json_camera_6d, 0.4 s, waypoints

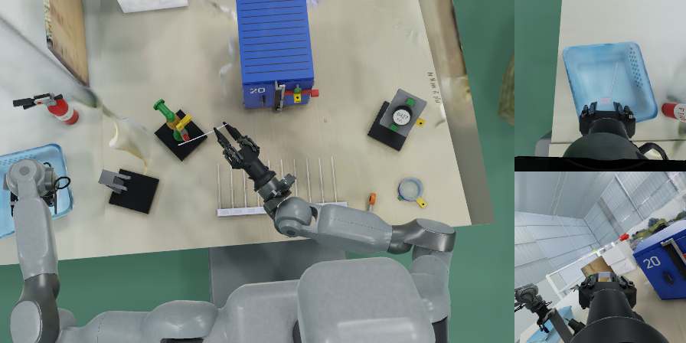R -95 -115 1323, -64 -76 9, 63 -45 63, 37. L -604 59 1461, -24 16 96, -5 -99 16, 54. Camera 1492, 0 -20 -98
{"right": {"position": [-0.095, -0.115, 1.323], "rotation": [0.441, -0.458, -0.772, 0.630, -0.454, 0.630], "gripper": 0.037}, "left": {"position": [-0.604, 0.059, 1.461], "rotation": [-0.970, 0.012, -0.242, -0.051, -0.987, 0.155], "gripper": 0.054}}

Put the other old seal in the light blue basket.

{"right": {"position": [-0.096, -0.115, 1.323], "rotation": [0.442, -0.460, -0.770, 0.628, -0.454, 0.632], "gripper": 0.034}, "left": {"position": [-0.588, 0.026, 1.373], "rotation": [-0.967, 0.016, -0.254, -0.051, -0.990, 0.132], "gripper": 0.055}}
